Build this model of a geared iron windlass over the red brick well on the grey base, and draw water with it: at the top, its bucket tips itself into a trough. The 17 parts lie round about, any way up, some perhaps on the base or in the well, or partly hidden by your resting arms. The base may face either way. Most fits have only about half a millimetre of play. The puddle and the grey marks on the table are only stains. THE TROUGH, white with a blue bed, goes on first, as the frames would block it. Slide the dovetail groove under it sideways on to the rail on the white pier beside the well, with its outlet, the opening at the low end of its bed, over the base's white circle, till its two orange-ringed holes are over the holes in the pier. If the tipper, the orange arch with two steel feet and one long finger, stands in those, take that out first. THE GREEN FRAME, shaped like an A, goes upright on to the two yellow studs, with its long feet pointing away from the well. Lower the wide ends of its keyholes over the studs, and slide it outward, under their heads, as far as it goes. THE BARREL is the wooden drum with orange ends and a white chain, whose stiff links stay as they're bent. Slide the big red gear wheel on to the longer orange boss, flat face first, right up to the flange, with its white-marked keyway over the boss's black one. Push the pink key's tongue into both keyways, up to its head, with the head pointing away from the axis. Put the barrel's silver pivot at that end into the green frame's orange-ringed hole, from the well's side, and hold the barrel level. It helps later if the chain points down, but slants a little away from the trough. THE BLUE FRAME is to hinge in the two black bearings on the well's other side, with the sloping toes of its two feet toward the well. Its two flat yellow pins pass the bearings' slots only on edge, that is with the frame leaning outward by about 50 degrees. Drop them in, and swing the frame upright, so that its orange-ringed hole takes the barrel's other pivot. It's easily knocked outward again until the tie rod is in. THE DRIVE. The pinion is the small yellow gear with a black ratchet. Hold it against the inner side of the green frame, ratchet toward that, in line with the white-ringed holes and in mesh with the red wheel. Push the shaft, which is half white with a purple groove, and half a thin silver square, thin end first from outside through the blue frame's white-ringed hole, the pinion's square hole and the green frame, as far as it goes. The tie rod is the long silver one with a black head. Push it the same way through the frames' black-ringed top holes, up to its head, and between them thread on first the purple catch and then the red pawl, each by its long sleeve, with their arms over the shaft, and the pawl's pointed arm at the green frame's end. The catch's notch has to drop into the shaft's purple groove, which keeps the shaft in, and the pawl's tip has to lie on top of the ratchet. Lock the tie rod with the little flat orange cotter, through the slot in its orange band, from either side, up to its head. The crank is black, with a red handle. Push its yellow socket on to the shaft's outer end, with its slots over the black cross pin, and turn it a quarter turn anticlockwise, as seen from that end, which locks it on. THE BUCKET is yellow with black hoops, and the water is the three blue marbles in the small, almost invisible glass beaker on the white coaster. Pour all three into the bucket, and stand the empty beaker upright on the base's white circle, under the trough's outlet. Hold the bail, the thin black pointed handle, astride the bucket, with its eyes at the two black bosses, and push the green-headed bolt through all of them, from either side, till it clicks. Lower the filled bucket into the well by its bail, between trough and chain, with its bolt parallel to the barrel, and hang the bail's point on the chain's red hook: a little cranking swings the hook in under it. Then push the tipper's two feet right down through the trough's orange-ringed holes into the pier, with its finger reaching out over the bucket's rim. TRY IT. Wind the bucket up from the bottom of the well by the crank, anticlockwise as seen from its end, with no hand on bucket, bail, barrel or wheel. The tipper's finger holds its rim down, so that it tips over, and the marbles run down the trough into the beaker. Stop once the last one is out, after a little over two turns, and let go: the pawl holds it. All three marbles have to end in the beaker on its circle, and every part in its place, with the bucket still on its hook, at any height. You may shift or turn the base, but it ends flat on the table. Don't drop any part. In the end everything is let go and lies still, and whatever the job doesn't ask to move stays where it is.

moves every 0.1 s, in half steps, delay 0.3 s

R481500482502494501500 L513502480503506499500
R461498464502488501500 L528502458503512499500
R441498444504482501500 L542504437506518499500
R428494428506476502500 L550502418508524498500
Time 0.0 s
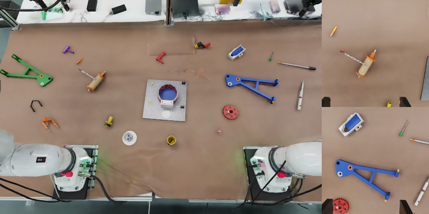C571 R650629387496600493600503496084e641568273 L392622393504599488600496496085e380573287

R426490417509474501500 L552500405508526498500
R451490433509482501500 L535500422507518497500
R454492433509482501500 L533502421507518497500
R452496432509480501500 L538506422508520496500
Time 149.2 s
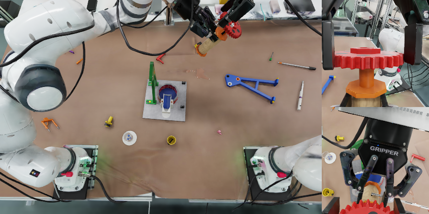C571 R546600356451587499525515595071e639565256 L548615352575544450458474413036e413594301

R496508495
R496508495
R496508495
R498508496
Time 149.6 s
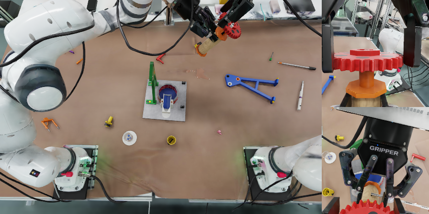C571 R546600356451587499525516595071e639565256 L548615352575544450458474413036e413594301

R498508496
R498508496
R498508496
R498506496
R498506496
R498506496
R499504497
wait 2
R498506499
R496510499
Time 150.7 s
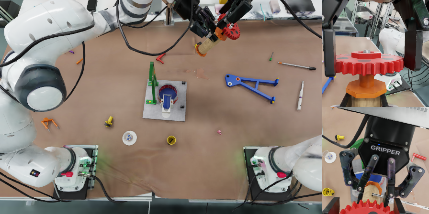C571 R545601356452588498525516595071e639565256 L548615352575544451458474413036e413594301

R494514498
R493514500
R493514500
R493512500
R493512500
R493514500
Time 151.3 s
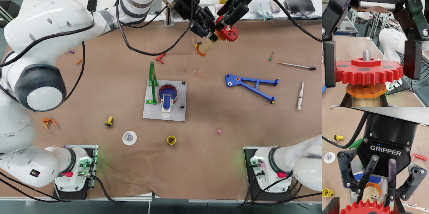C571 R544603356452588499526515595071e639565256 L548615352575544451458474413036e413594301

R493512500
R493512500
R493510500
R494510501
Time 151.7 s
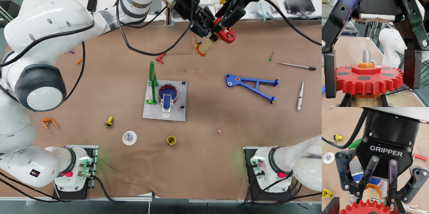C571 R543605356452588499526515595071e639565256 L548615352575544451458474413036e413594301

R494506501
R497504501
R496502502
R496502502
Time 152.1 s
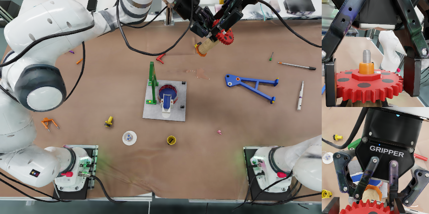C571 R542607356452588499526515595071e638565256 L548615352575544450458474413036e413594301

R496502502
R496502502
R496502502
R496502502
R496502502
R496502502
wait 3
R497502501499498502514
R497502501499498502514
R497502501499498502514
R498502499499498502510
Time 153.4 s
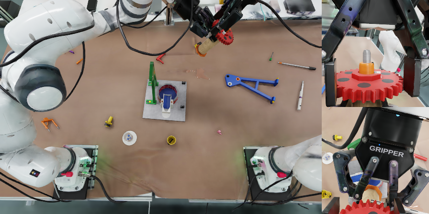C571 R542607356452588499526515595071e638565256 L548616352575544451458474413036e413594301

R500498493 L498502503
R504494491 L497502508
R507492490 L496504509
R507492490 L496504509
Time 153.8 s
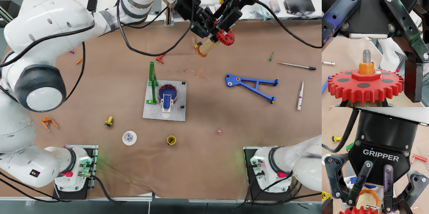C571 R541608357451587499526515595084e638565257 L549615351575544450457474413036e413593301

R507492490 L496504509
R507492490 L496504509
R507492490 L496504509
R507492490 L496504509
R507492490 L497504508
R507492490 L497502505
R507492490
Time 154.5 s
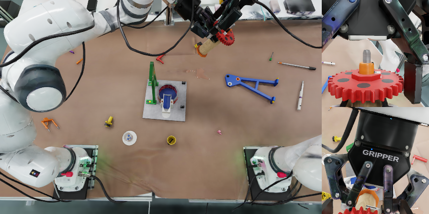C571 R541608357451587499526516595084e638565257 L549615351575544450457474413036e413593301

R505494489
R504498491
R503500495
R501504498
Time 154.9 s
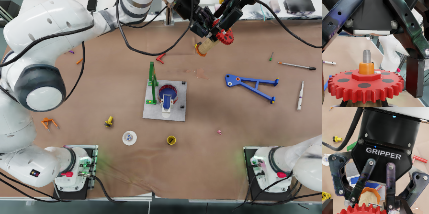C571 R541607357451587499525515596084e638565257 L548615352575544451458474413036e413593301

R501504498
R501504498
R501504498
R501504498
R501504498
R501504498
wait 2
